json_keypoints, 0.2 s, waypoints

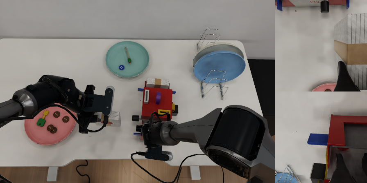R 230 -97 77, 36 -20 -91, 15 98 -15, 32. L 244 113 187, 5 -28 -96, -99 7 -7, 28. Camera -2 1 854, 44 -2 -90, -1 -100 2
{"right": {"points": [186.9, -73.4, 186.6, 225.6, -122.6, 81.0, 233.4, -72.0, 73.0]}, "left": {"points": [238.4, 145.8, 302.1, 220.3, 114.3, 185.3, 267.9, 110.8, 188.6]}}

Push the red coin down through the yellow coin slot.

{"right": {"points": [195.8, -78.4, 169.0, 235.5, -125.0, 62.6, 242.3, -73.6, 55.5]}, "left": {"points": [239.5, 144.3, 302.9, 226.4, 113.7, 186.2, 263.1, 110.9, 188.6]}}
